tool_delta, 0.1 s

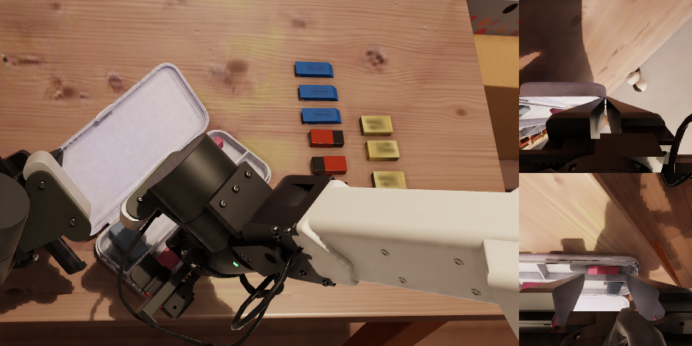R 13 665 251, -33 91 25, -60 0 -80, 57. L -114 623 327, 23 46 86, -60 -63 49, 2. Camera 696, 13 88 46, 99 -15 0

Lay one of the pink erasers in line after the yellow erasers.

R504500511500500500501 L500500500500500500498
